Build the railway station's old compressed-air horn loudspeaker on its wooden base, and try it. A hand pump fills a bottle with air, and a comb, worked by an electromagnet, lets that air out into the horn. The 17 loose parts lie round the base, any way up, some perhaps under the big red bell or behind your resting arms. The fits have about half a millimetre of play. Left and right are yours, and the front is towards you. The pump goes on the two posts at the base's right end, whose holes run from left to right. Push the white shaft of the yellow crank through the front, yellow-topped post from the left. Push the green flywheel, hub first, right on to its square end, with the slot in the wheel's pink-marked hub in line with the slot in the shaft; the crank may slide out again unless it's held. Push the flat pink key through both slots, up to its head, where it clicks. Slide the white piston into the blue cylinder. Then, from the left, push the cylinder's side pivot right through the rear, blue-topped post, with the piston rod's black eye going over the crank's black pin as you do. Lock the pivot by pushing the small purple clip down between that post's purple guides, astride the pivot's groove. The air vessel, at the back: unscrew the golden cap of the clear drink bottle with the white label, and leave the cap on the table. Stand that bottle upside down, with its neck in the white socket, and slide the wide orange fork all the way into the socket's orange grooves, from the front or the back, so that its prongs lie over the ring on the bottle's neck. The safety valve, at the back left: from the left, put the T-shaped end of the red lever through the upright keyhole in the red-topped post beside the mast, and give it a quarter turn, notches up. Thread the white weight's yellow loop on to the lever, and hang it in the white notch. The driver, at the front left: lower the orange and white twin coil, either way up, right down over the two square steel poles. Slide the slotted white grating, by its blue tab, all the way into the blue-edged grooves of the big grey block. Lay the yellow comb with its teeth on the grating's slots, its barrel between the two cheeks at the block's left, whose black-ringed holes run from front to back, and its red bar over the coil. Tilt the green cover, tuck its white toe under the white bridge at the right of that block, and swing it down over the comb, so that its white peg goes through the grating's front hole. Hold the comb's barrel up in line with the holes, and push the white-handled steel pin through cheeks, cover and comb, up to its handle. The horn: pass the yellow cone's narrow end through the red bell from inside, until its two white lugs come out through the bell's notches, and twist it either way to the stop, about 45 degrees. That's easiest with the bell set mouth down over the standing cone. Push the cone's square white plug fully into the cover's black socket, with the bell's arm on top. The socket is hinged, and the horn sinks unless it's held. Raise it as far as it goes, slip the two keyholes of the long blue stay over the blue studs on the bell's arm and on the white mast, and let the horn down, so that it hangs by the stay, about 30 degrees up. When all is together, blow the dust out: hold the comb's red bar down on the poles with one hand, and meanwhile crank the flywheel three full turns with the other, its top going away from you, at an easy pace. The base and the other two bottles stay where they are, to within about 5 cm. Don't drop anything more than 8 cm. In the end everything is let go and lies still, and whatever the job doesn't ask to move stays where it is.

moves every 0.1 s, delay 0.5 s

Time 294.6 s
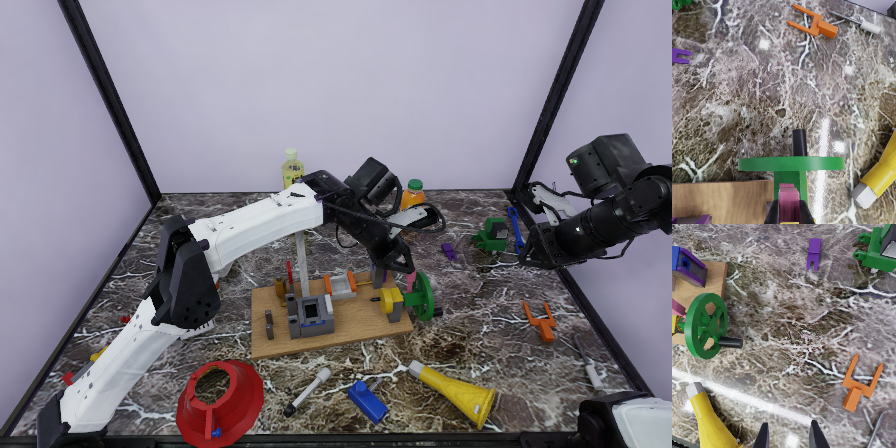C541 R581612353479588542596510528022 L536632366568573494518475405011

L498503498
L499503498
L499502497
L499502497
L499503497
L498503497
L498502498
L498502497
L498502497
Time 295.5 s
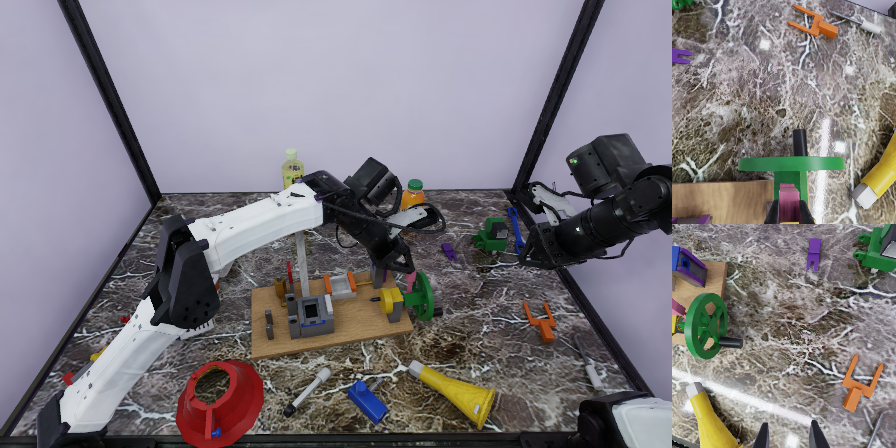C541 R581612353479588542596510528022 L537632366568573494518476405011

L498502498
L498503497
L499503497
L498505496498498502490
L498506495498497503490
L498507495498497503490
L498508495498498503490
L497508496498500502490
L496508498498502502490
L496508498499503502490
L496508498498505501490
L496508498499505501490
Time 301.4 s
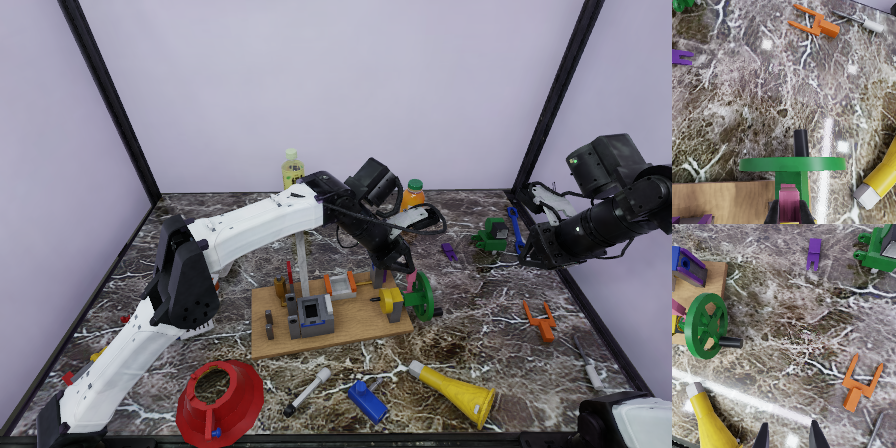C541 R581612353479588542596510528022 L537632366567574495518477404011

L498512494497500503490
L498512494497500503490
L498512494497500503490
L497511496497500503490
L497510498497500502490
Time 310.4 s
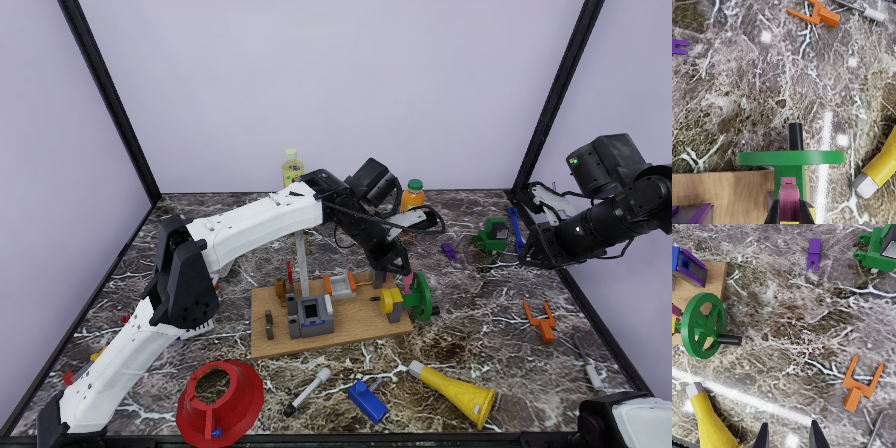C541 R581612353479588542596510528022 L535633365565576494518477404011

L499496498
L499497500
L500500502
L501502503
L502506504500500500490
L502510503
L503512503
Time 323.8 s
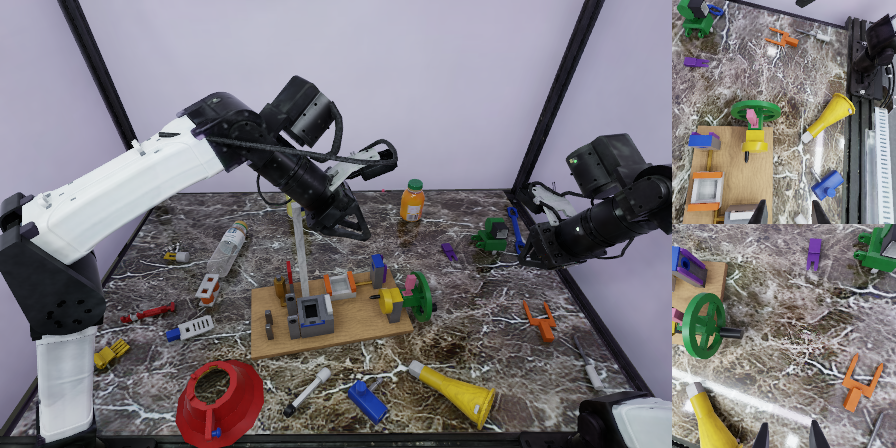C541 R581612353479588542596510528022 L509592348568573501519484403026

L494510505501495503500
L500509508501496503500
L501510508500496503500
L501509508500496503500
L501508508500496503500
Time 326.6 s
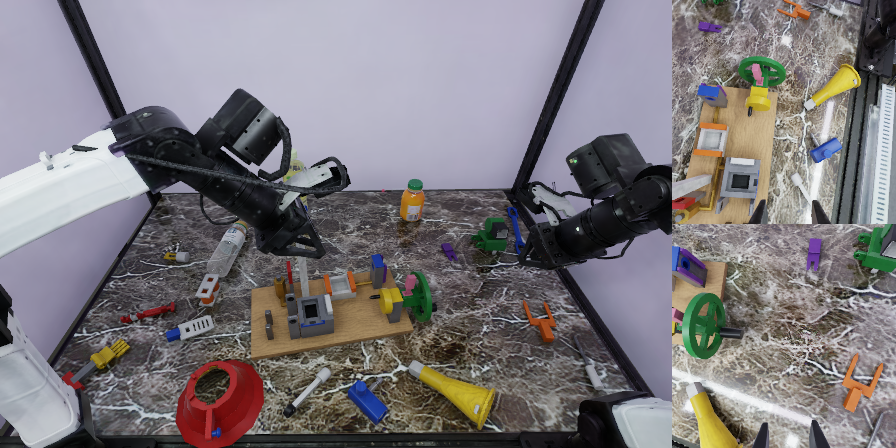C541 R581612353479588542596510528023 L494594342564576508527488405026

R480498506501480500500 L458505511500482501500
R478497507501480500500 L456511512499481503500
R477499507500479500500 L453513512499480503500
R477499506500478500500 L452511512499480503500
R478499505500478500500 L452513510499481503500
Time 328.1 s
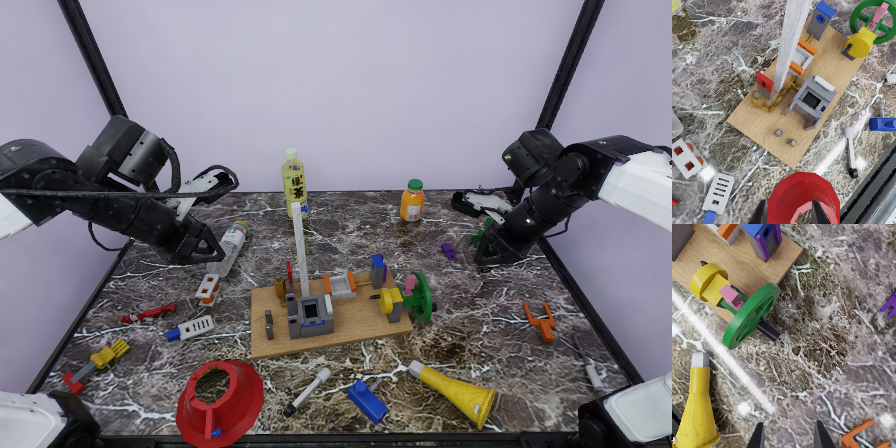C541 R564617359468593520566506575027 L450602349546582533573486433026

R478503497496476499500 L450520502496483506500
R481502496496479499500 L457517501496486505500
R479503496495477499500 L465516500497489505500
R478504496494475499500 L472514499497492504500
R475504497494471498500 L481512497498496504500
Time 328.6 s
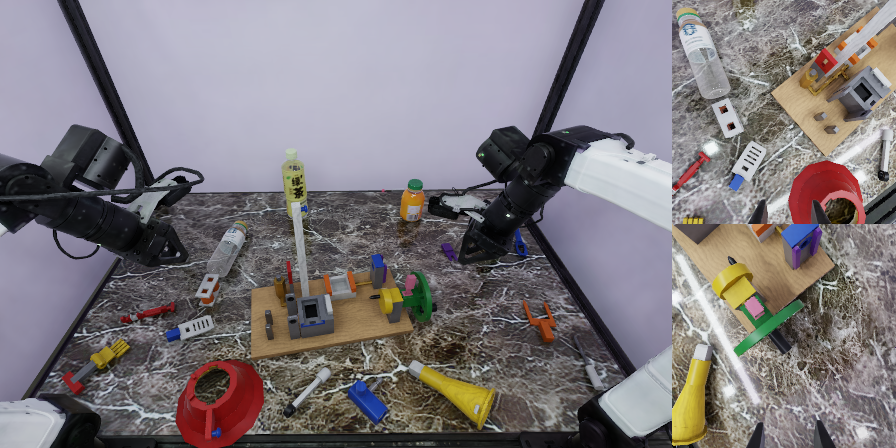C541 R557619362467594510546506589027 L432607352534585540587487453026

R474506496493470498500 L487510497498498503500
R475508494493470498500 L493509496498500503500
R479507491493473498500 L495508496498500503500
R486505489493479498500 L495508496498500503500
R491506487494485499500 L495508496498500502500
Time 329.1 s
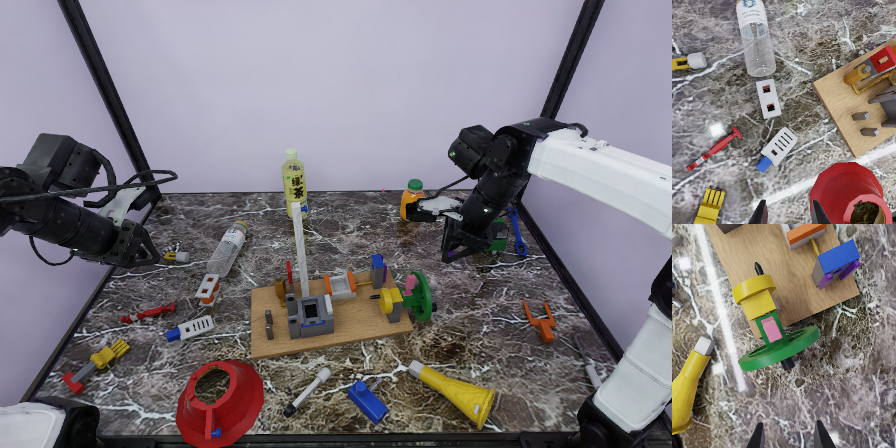C541 R549621365469595500522507597027 L419610354524587543595489470026

R495506487494490499500 L495508496
R496507487495492500500 L496505497
R495509488494494499500 L498502499
R496509489494495499500
R496510489495496500500
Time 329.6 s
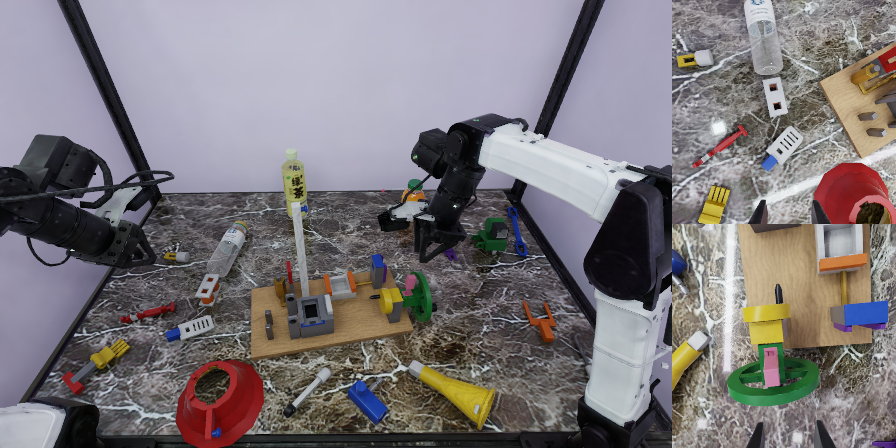C541 R540625367474596489492509599027 L418611354523587543595489471026

R497511490495497500500
R497510490496498500500
R498508491496498500500
R498505492496498501500
R499503492496499501500
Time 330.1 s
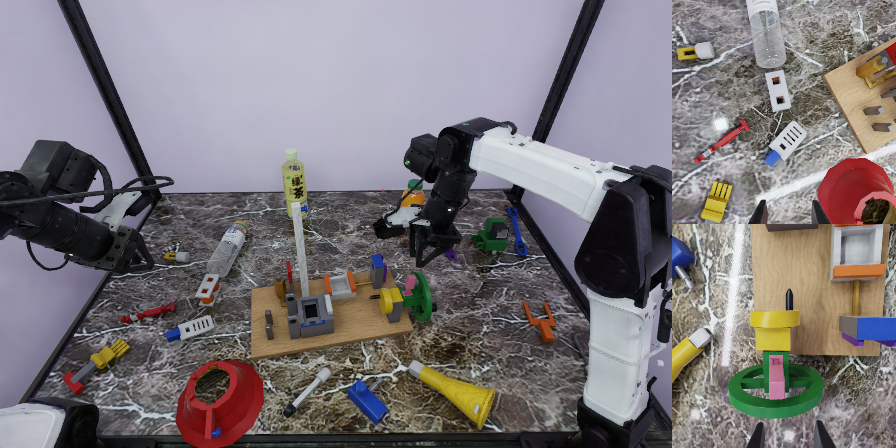C541 R538627366476596486485510598027 L417612353522588542595490471026

R499503492496499500500
R499503491496499500500
R500503491496499500500
R500503492496499500500
R500501493497499500500
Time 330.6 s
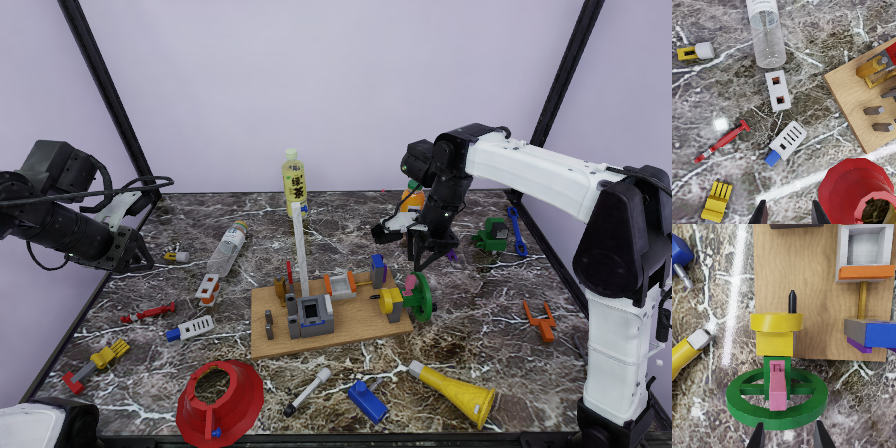C541 R537629366476596485484511598027 L417612353522588542595490471026

R500500495
R500500496
R501500497
R501500498
hold
hold
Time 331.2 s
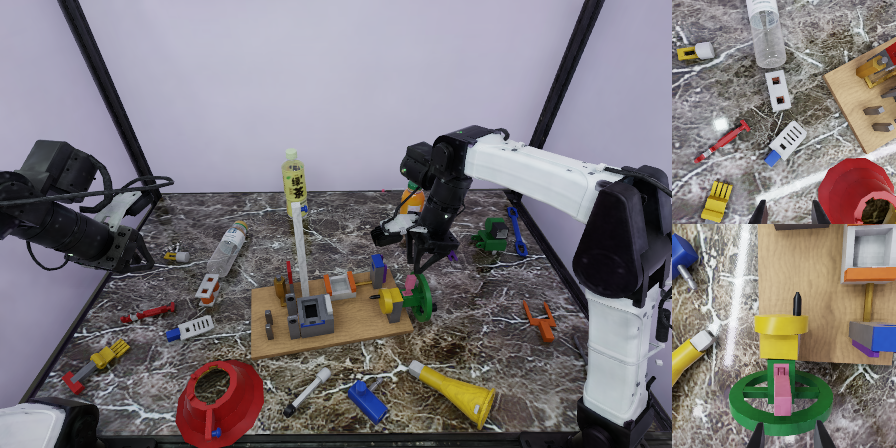C541 R537629365476596484483512598027 L417612353522588542595490471026

hold
R501505501499500501500
R502510501499500502500
R500515500
R497515501500499503500
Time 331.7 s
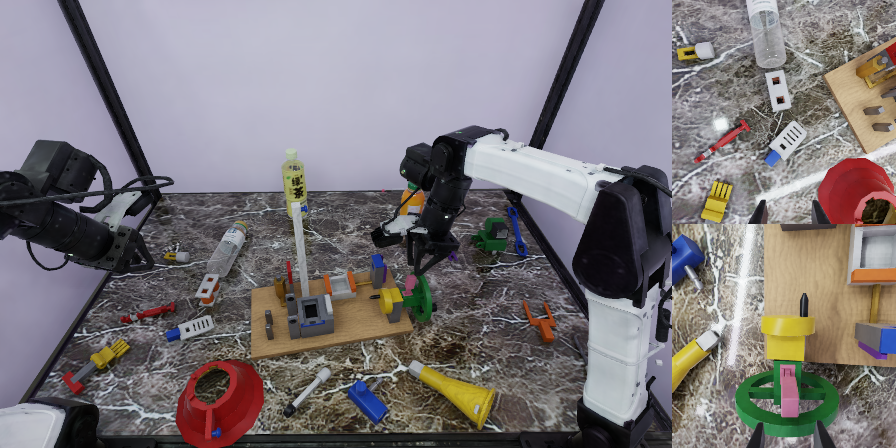C541 R537629364476595482483514597027 L417612353522588542595490471026

R495510504502500504500
R494508505503500504500
R494507505503500504500
R495504506503500503500
R495503506503500503500
R495504505503500503500
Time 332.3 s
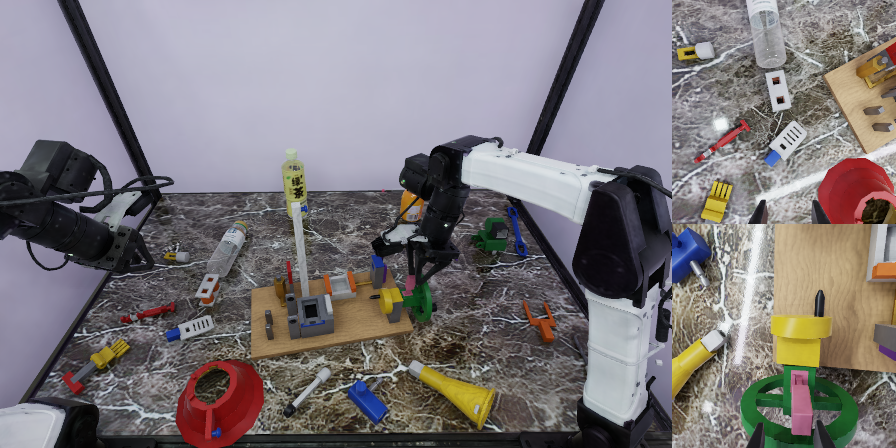C541 R538634361477595478482518597027 L416612353522588542595490471026

R496504504503500502500
R496503504503500502500
R497500505503500501500
R498499505
R498499505
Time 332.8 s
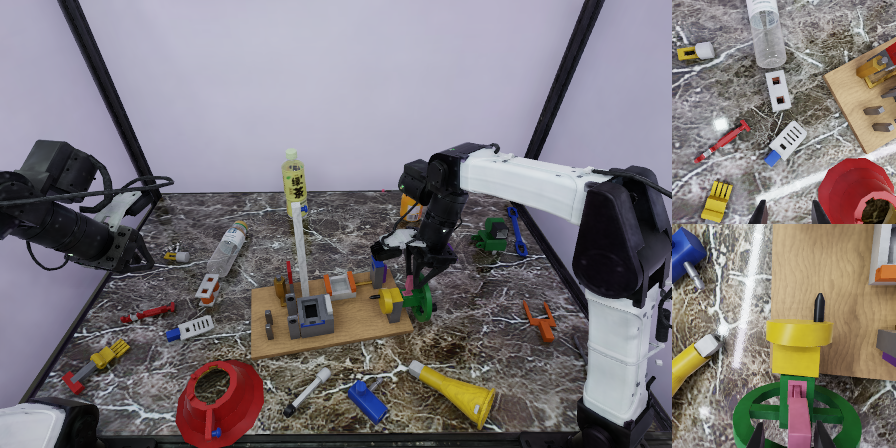C541 R537637361476594477481518597027 L416612353522588542595490471026

R498499505
R499499505
R499499504
R500499503
hold
hold
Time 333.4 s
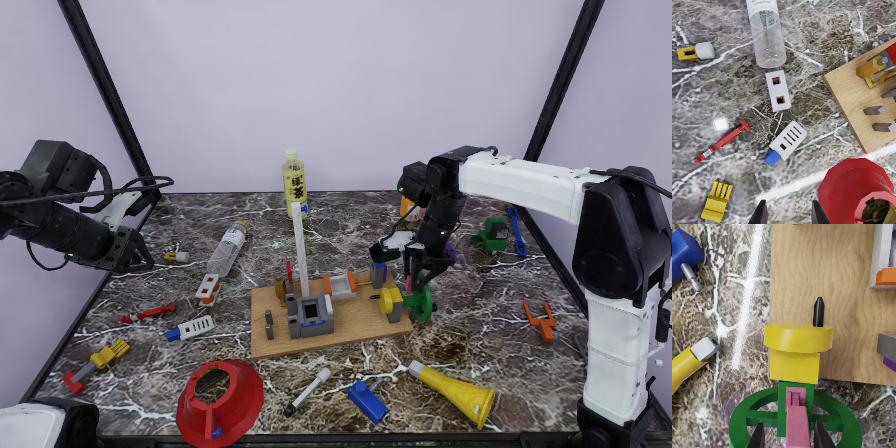C541 R536638361475594478481518597027 L416612353522588542595490471026

hold
R501499500500501500472
R501499500500501500472
R501499500500501500485
R501499500500500500489
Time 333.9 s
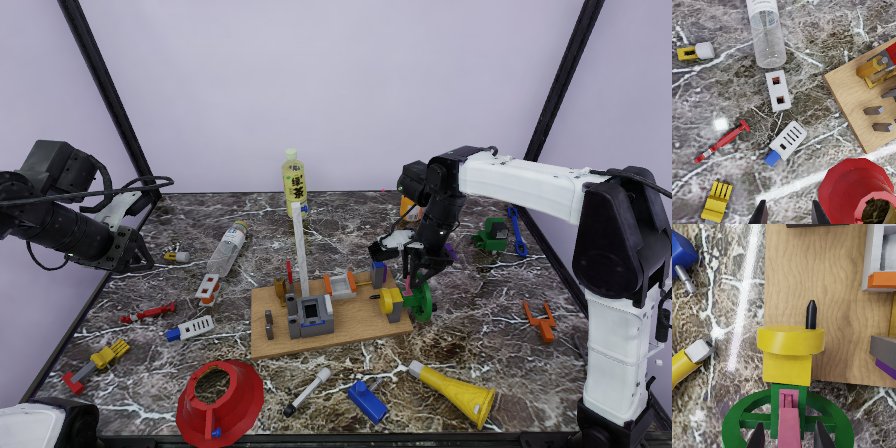C541 R536638362474594479481516597027 L416612353522588542595490471026

R501499500500500500489
R501499500500500500489
hold
hold
hold
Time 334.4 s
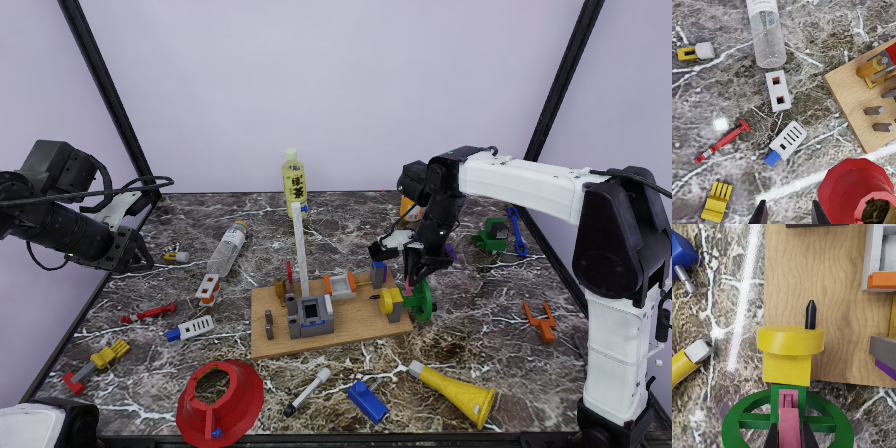C541 R536638362474594479481516597012 L416612353522588542595490471026

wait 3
R500501499501500499490
R499503499502501498490
R499507499503501497490
R499509498503501496490
R498510499503501496490
R498512499503501496490
R499514499502501496490
R499513499501501497490
R499514499
R499514499
R500514498
R500514498
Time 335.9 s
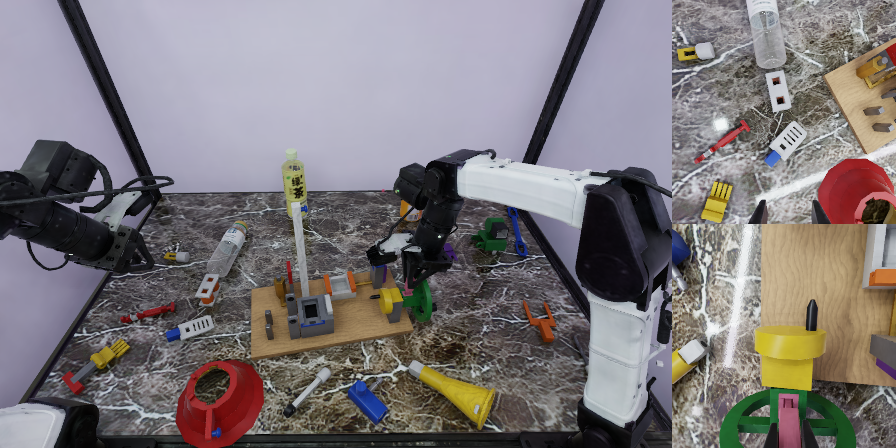C541 R535639362477596483481513597012 L417612353522588542595490471026

R500514498
R500514498
R500514498
R500513499
R500513498
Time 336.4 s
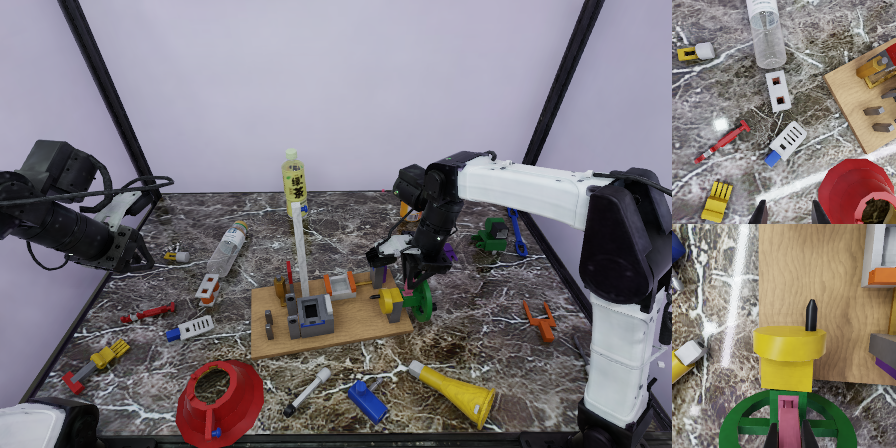C541 R535639362477596484482512598012 L417612353522588542595490471026

R500513499
R500513499
R500513499
R500513499
R500512499
R500512499
R500512499
R500512499
R500512499
R500512499
R500511499499500499490
R500510499
R500508499501500499490
R499507499502500500490
R499509499
R499511499
R499512499
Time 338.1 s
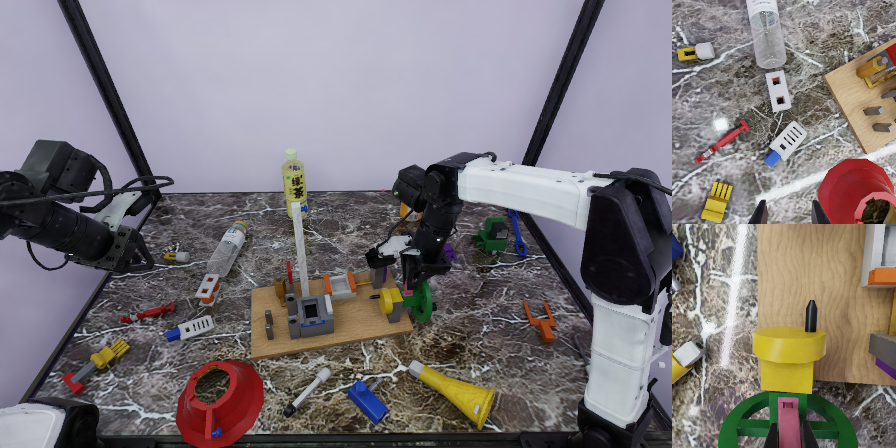C541 R535639361477596485482511598012 L417612353522588542595490471026

R499513499
R499513499
R499513499
R499513499
R499513499
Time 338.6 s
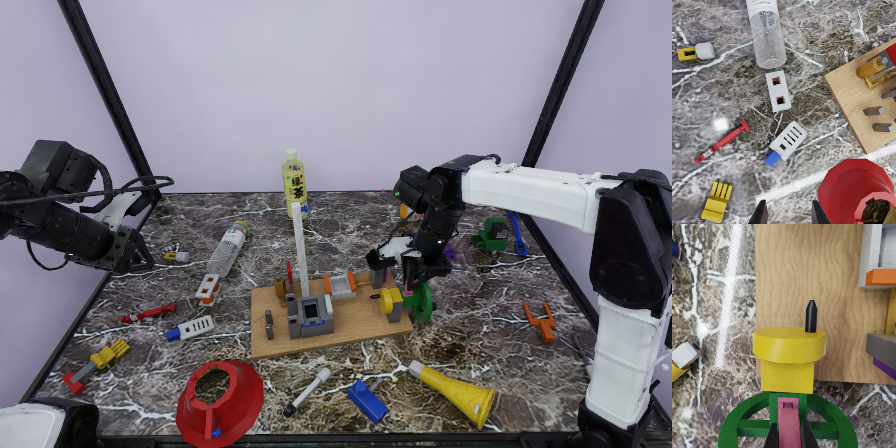C541 R535639361476596488482508598012 L417612353522588542595490471026

R499513499
R499513499
R499513499
R499513499
R499513499
R499513499
R499513499
R499513499
R499513499
R500511501499500499490
R502509503500501499490
R502507504
R502505504501501500490
R503505503
R504506502500501500490
R502506499
R501506497499500499490
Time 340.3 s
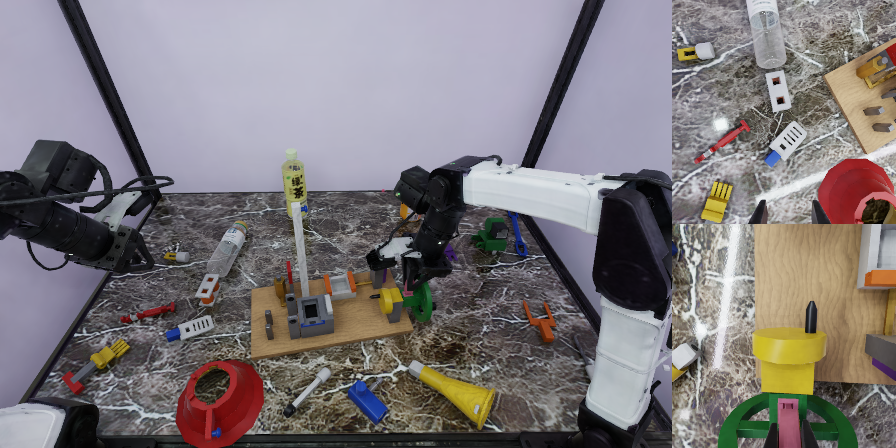C541 R535640361476596489482507598012 L417612353522588542595490471026

R500506497
R499506497499499499490
R499506498
R498506499
R499506501
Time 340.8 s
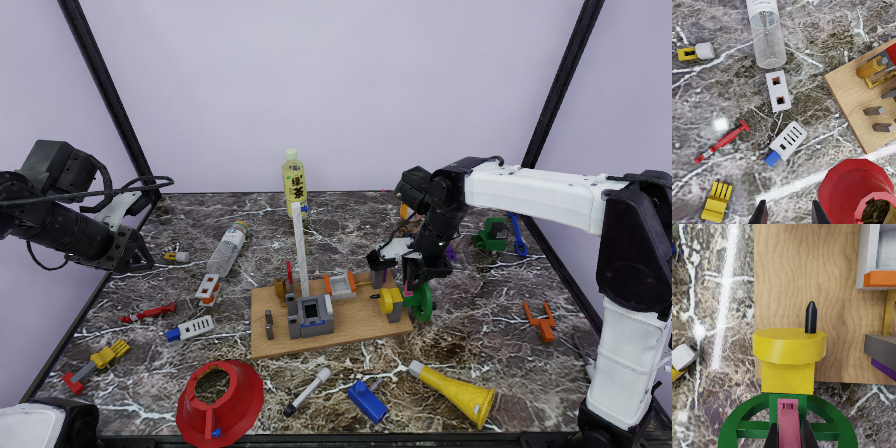C541 R535640361475596490482505598012 L417612353522588542595490471026

R500506504
R501506504499501499490
R502505505
R501505502
R499506499498500499490
R499506499
R500505500
R500505500
R500506500
R500505500
R500506500
R500505500
R500505500
R500505500
R500505500
R500505500
R500505501
R500505501
R500505500499499499490
R500506500
R500507500501497500490
R500508499502496500490
R500509499502496500490
R500509499503496500490
R500509499502498499490
R500509500502500499490
R500509500501502499490
R500509500501504499490
R500509500500504499490
R500509500500504499490
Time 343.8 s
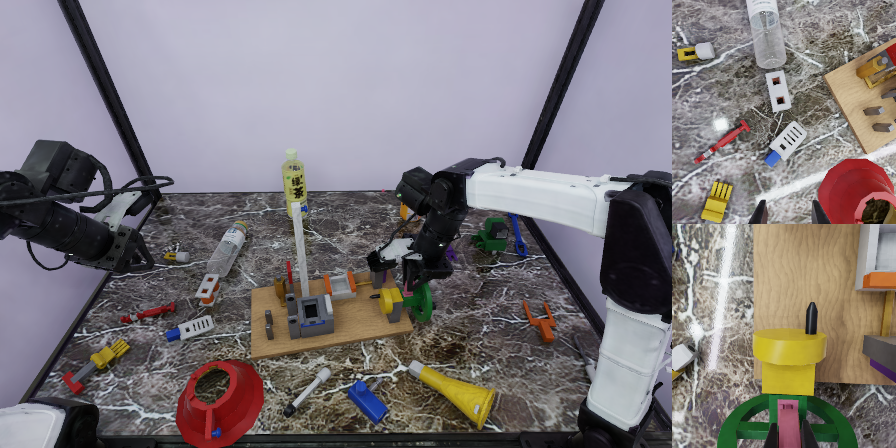C541 R535640361475596492481504598012 L417612353522588542595490471026

R500509500500501499490
R500509500
R501509501500499499490
R502509502
R501509502
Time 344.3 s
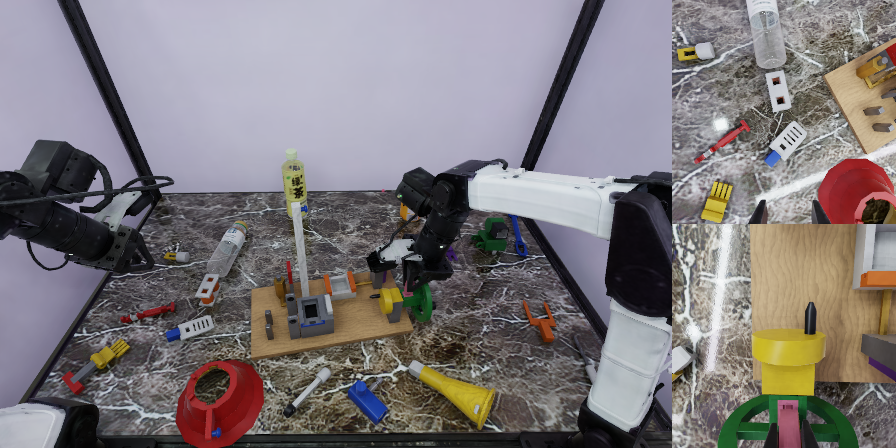C541 R535640361475597494483502599012 L417612353522588542595490471026

R501509502
R501509501
R501509501
R501509502
R501509502
R501509502
R501509501
R501509501
R501509501
R501509502
R501509502
R501509502
R500511503
R500514504499498498490
R501514504
R502513503
R501513500
R500513497499497498490
R499513496499497498490
R498513496499497498490
R497513497499497498490
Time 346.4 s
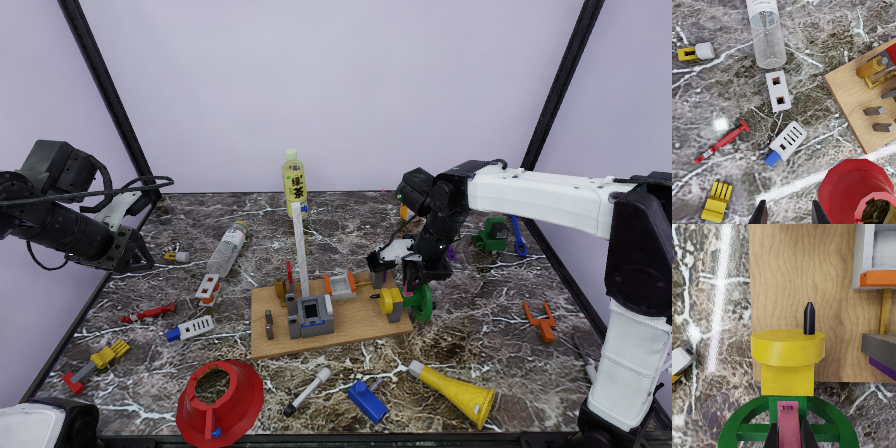C541 R535640361475597493484503599012 L417612353522588542595490471026

R495513498499497498490
R497512501
R498512504499499499490
R499512504
R501511505
R500511502
R498511499
R498511499
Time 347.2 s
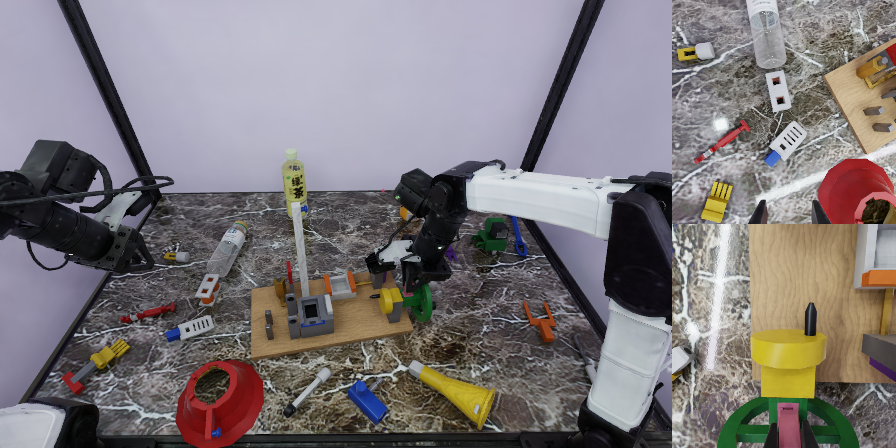C541 R535640361476597494483502599012 L417612353522588542595490471026

R498511499
R499511500
R499511500
R499511500
R499511500
R499511500
R499511500
R499511500
R499511500
R499511500
R499511500
R499511500
R501510501
R503508502500500500490
R503506503
R503505502
R504503502501500501490
R505502503
R505502502
R506503502
R505504500
R504504498500499500490
R503505498
R502505498
R501506499
